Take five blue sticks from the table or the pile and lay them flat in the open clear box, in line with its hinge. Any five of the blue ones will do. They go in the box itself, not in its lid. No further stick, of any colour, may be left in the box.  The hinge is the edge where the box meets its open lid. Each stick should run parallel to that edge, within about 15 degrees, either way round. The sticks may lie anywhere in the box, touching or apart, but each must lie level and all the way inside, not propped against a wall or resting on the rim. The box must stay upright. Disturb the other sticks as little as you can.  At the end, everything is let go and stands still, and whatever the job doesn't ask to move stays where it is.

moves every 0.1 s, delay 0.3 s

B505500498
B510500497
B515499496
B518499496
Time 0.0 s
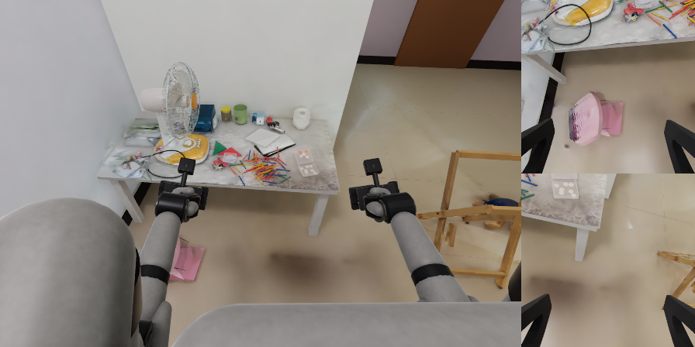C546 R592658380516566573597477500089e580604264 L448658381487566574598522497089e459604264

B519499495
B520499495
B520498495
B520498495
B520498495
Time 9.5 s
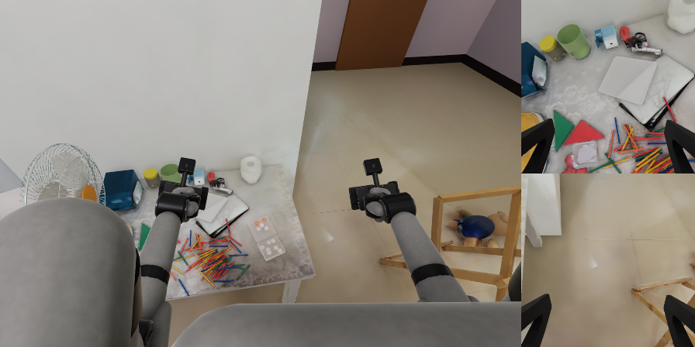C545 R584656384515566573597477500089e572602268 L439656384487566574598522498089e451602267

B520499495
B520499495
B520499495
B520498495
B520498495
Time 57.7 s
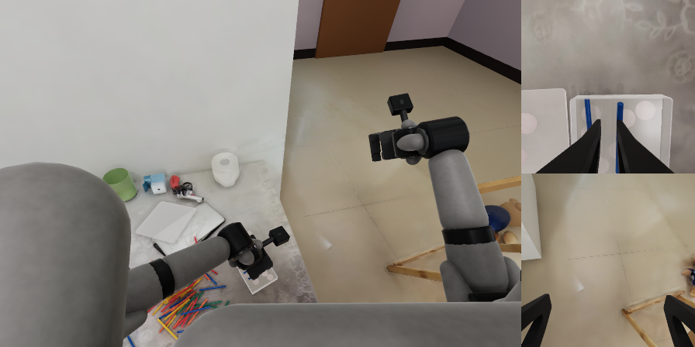C545 R588608386515566573597477501089e584597275 L504682335529594518553500415011e443589276

L495510495
L495511494
L493513492
L492515491
L492515490
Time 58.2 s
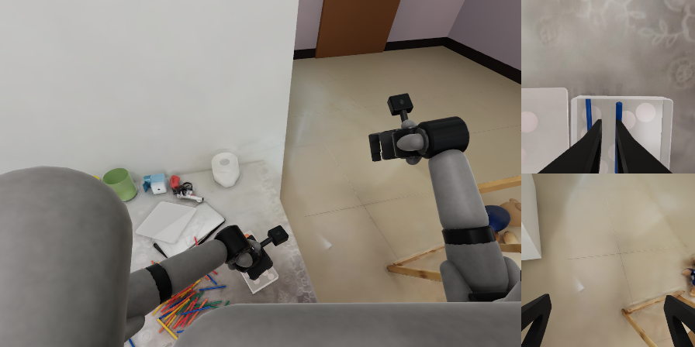C545 R588608386515566573597477501089e584597275 L505682336531593520553500415011e442590274

L491514491
L490514491
L490514491498499502500
L490514490498499502500
L489514491498499502500
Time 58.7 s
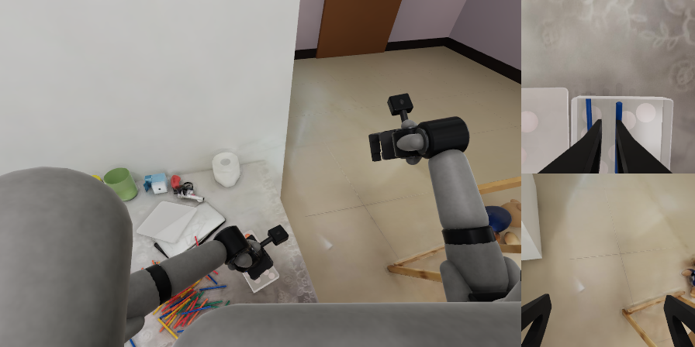C545 R588608386515566573597477501089e584597275 L505682337532592521553500415011e442590274

L489514491498499502500
L488514491498498503500
L488514491498498503500 B501500495
L490513491498499502500 B501500495
L490513491498499503500
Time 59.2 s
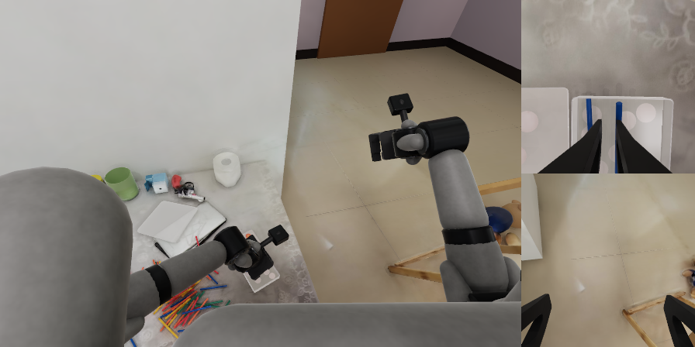C545 R588608386515566573597477501089e584597275 L505682337533592521553500415011e442590274

L489513491498499503500
L490512492498499502500
L490512492498498502500
L490512492498498502500
L491512491497499502500
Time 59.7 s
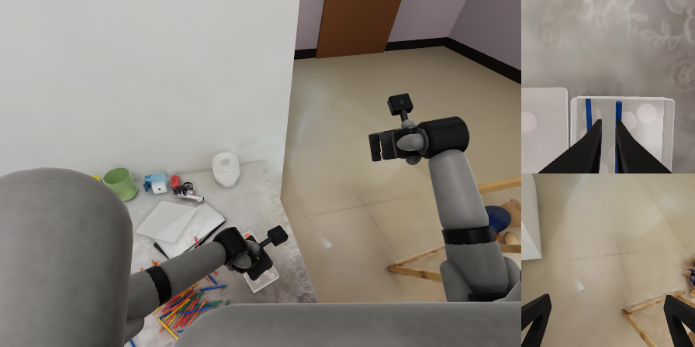C545 R588608386515566573597477501089e584597275 L505682337533592521553501415011e442590274

L491512491497499502500
L490512492498499503500
L490512493498498503500
L490512493498499502500
L491511492498499502500
L490511492498498503500
L490511493498498503500
L491511492498499502500
L491511492498499502500
L491511493498499502500
L490511492498499502500
L490511492498499503500
L490511493498498503500
L491511493498499502500
L491511492498499502500
L490511493498499502500
L490511493498499503500
L490511493498498503500
L490511493499498503500
L491511492498499502500
L491511492498499502500
L491512492498499502500
L490513493498499503500
L490514492498499503500
L490514493498499503500
L489514493498498502500
L489514492
L489515490
L489515489498499502500
